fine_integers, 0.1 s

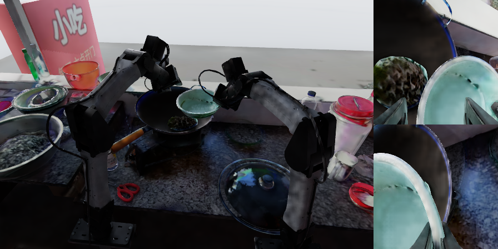R 427 -66 297, 64 31 -70, -7 -89 -46, 8. L 438 118 359, 66 -37 -66, 2 -86 51, 51. Camera -328 -14 751, 79 8 -60, 11 -99 0
42707,-6636,29655,-25478,3171,-8957,833,43808,11819,35949,24728,2817,9161,5081

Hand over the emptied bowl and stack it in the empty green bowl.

42761,-6580,31808,-24801,3098,-9384,0,43398,12113,36543,24669,2933,9300,5028
